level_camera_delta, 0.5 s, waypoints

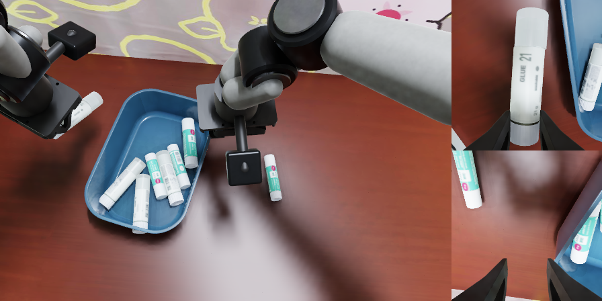R 37 492 260, 4 99 10, -99 4 -10, 31. L -219 463 250, -2 99 14, 88 8 -47, 22. Camera 601, 4 91 41, 100 -5 0

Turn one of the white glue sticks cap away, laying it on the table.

R440496512501500502501 L480550505511475493494
